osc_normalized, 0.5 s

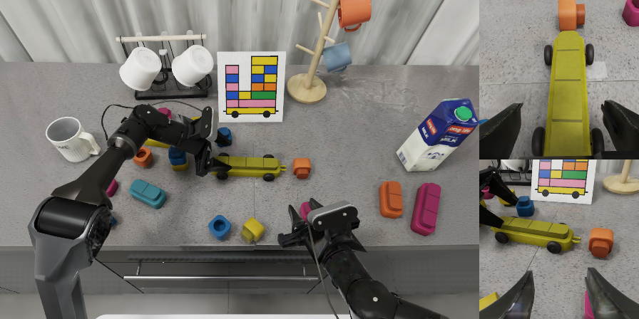R 255 -135 123, 89 26 -37, 27 -96 -5, 47. L 424 33 67, 6 -79 -61, -100 -3 -6, 64. Camera -3 5 697, 55 -1 -84, 0 -100 1

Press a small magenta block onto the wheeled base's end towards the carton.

[-0.021, -0.156, -0.132, 0.021, 0.071, -0.139, 0.05, 0.001, -0.028, -0.061, -0.001, 0.009, -0.015, -0.30]
